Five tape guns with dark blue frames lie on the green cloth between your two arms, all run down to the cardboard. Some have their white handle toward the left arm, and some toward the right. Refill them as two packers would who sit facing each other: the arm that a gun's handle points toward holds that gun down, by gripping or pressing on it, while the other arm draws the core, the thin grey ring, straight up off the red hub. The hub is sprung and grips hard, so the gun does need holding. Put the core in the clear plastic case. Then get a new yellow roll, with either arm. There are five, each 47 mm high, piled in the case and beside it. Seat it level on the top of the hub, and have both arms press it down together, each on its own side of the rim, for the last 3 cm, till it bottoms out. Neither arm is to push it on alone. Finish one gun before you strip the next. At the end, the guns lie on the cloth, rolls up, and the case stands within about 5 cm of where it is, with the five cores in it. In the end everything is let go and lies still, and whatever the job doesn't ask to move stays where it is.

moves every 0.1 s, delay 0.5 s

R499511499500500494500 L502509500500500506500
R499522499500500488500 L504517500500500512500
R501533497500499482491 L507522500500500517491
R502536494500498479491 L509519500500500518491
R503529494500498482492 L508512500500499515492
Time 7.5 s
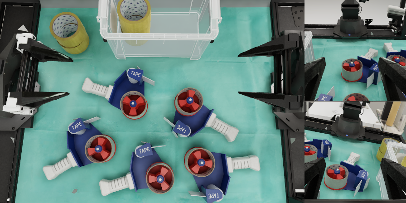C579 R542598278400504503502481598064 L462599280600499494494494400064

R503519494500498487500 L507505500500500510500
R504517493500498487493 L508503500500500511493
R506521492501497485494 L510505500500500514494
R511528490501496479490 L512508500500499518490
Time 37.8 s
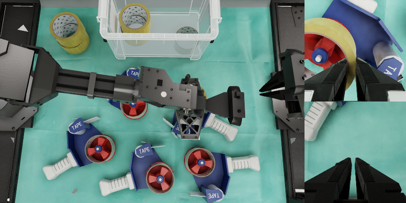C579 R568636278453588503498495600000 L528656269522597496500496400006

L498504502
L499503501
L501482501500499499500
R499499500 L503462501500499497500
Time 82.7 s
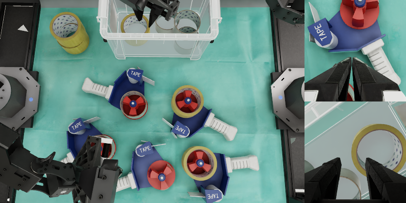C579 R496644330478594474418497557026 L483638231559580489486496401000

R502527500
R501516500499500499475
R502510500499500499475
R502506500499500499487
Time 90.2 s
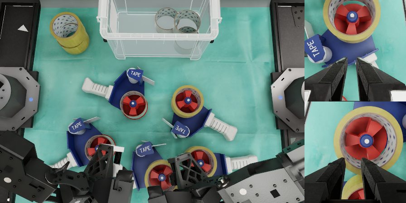C579 R512644218461592493473496596014 L491638226559580488485496401010

R501496493 L501507503
R501495493 L501506504
R502495493 L501506504
R502495493 L501506504
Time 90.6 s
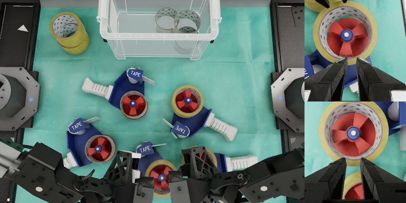C579 R514646222451587497485495599013 L499644223560580488486496401010

R501495494 L501505504
R500496496 L500503502
R499496498 L500502501
R499496499 L499502501
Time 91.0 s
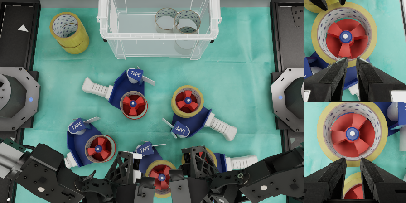C579 R514646222450587497485495599013 L499645223560579488486496401010

R499497499
R499497500
R499498500
R499498499
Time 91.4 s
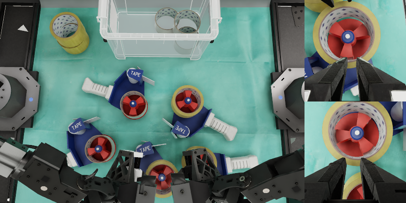C579 R515646221450586496484495599013 L499646224559580489487496401010

hold
hold
hold
hold
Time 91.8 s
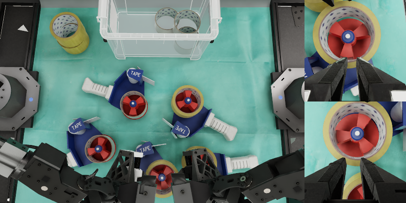C579 R515645221449586496484496599013 L499646224559580489487496401010

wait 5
R502512501501500499500 L498511501501500501500
R503524502502500498500 L496523502
R504528503502500497500 L497524502
R506529504502500497500 L498520502
R506528504502500497500 L499518501
R506531505502500497500 L498525502
R508534506502500497500 L496529504502500503500
R509534507503500497500 L496527505
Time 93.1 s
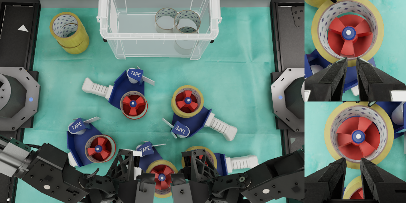C579 R514646220448586495485496599013 L499650224559580490488496401010

R509533507503500497500 L496524504
R509531507503500496500 L496523504
R509528508503500496500 L495522505
R509526508502500496500 L493522505502501502500
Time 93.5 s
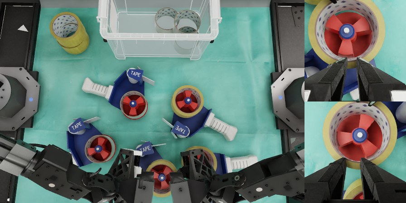C579 R514652220448585495484497599013 L499655224560580489487496401010

R509524508502501496500 L494520504502500503500
R509521508503501496500 L494518505503500503500
R506510505503501496500 L497508502502500503500
R503500503502501496500 L500497499502500503500
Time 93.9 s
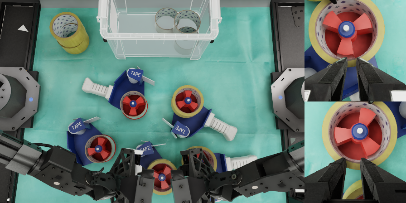C579 R514656220447585495484496599013 L499658224560579488487495401010

R503490503502501496500 L499488500502500503500
R502480502501501497500 L499479499
R501483502 L500480498
R500490501 L502483496
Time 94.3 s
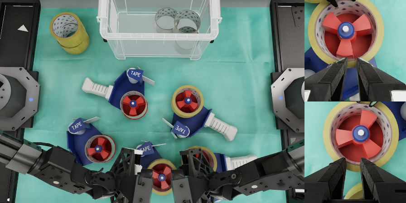C579 R514656220446584493484497599013 L499658224562578487486495401010

R500497502 L504485495
R500498502 L505485494499501497500
R500499502 L505485494499501497500
R500499502 L505486494498501497500
